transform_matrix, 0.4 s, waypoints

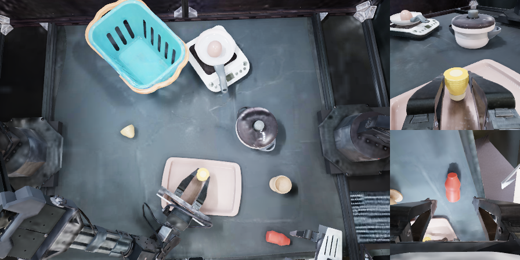R -270 -238 71, 11 32 -94, -94 34 1, 53. L -83 -23 42, 80 -59 -10, -59 -81 -1, 29. Camera -94 4 739, 20 -2 -98, -4 -100 1
right matrix: -0.320 -0.941 0.110 -0.270 -0.883 0.338 0.325 -0.238 -0.343 0.007 -0.939 0.071; gripper: 0.053
left matrix: 0.076 -0.590 0.804 -0.083 -0.069 -0.808 -0.586 -0.023 0.995 -0.011 -0.103 0.042; gripper: 0.029

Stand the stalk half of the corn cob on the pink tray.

left matrix: 0.076 -0.585 0.807 -0.082 -0.053 -0.811 -0.583 -0.024 0.996 0.002 -0.093 0.047; gripper: 0.020
